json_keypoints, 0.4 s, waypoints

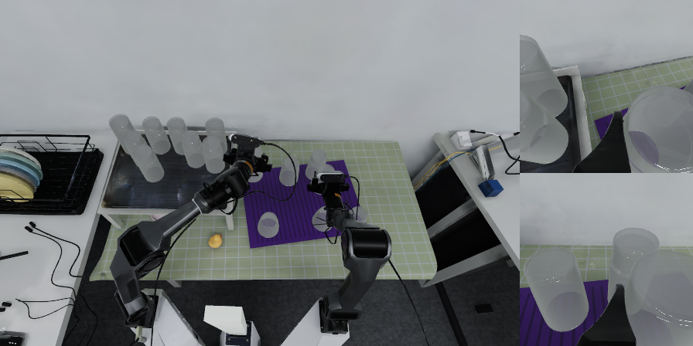R 454 -297 150, 93 4 -37, 4 -100 0, 68. L 418 -31 319, 79 -19 -58, -24 -97 0, 60. Camera -114 -50 1084, 52 -1 -86, 2 -100 2
{"right": {"points": [342.7, -302.0, 193.6, 452.5, -253.6, 149.8, 456.0, -341.0, 149.4]}, "left": {"points": [323.3, -7.9, 389.1, 408.6, -69.4, 318.7, 427.4, 8.4, 319.1]}}

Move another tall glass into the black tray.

{"right": {"points": [306.0, -214.7, 282.2, 400.9, -148.2, 236.8, 421.7, -210.6, 236.6]}, "left": {"points": [269.0, 130.1, 435.6, 338.9, 56.5, 365.2, 368.3, 107.6, 365.6]}}
